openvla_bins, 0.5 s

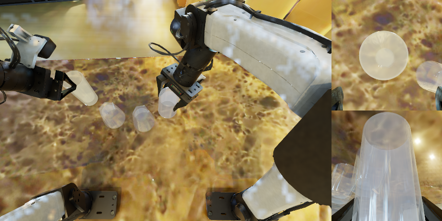R 10 -31 461, -39 56 73, 70 69 -16, 60. L -295 -76 425, 13 -8 99, 96 25 -11, 91. Camera 544, 1 -40 -92

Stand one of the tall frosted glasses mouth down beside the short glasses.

128 133 142 118 132 126 138 128 128 128 128 128 128 236
